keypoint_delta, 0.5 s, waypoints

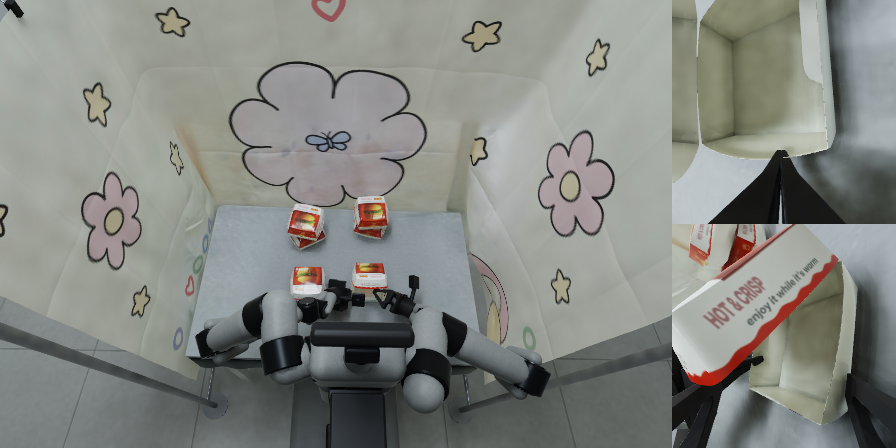R 165 1268 461, -71 38 60, 56 81 15, 84. L 52 1296 480, 53 74 42, -6 53 -85, 0. Camera 1326, 0 86 51, 100 0 0

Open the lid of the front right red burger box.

R502502502502502500496496499 L497503501502502494503497502
